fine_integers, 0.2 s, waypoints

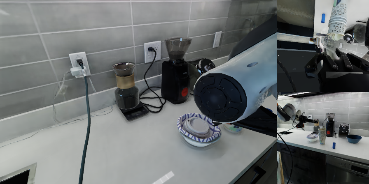R 473 68 254, 67 -71 -22, 70 71 -14, 45. Camera 85 400 429, 88 6 -47, 4 -100 -6
47251,6752,25429,6057,17464,-6747,4499

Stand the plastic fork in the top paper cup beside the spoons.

done
